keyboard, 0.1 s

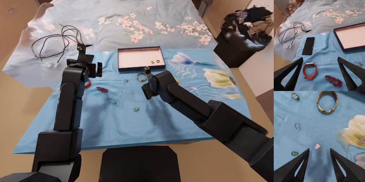R 74 499 289, -13 96 23, 90 1 44, 58. L -238 411 399, -8 53 84, 99 16 -1, 99. Base. Camera 550, 0 86 51, 100 0 0

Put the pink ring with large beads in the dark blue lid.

R> f2 s2
